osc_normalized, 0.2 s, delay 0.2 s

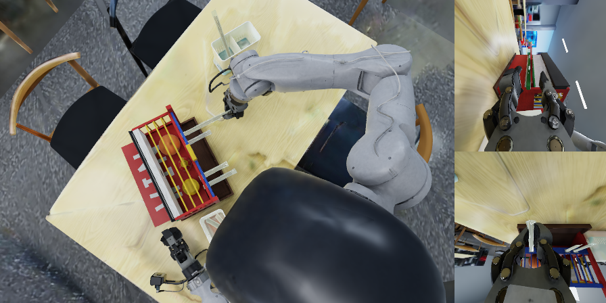R 376 -254 92, 11 23 -97, -90 44 0, 9. L 299 155 98, 95 -30 -1, 1 0 100, 33. Camera 196 -3 1179, 10 -13 -99, -80 -60 0

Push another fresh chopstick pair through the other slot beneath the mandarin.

[0.081, 0.156, -0.003, 0.000, 0.000, 0.000, 0.87, 0.000, 0.000, 0.000, 0.000, 0.000, 0.000, 0.46]
